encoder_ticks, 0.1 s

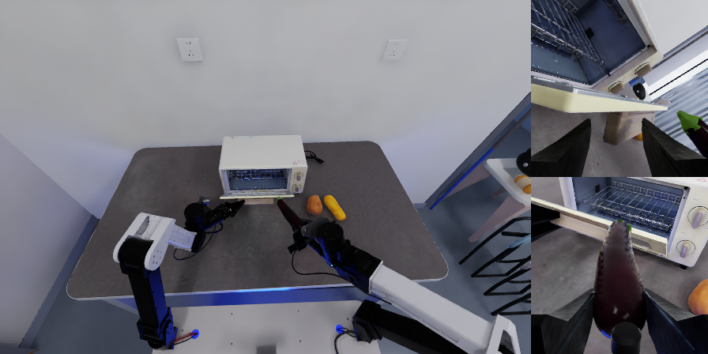R joints 41 51 33 -6 13 5, 272 -120 194, 79 41 -45, 46 -89 0, 39. L joints -13 112 40 68 41 -51, 408 85 131, 57 -82 -6, -45 -38 81, 41. Camera -83 3 848, 66 -2 -75, -4 -100 0
2515,2627,2425,1977,2198,2102,39,1904,3321,2505,2823,2516,1473,41

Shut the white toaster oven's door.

2515,2627,2425,1976,2199,2103,0,1894,3328,2517,2827,2506,1476,15
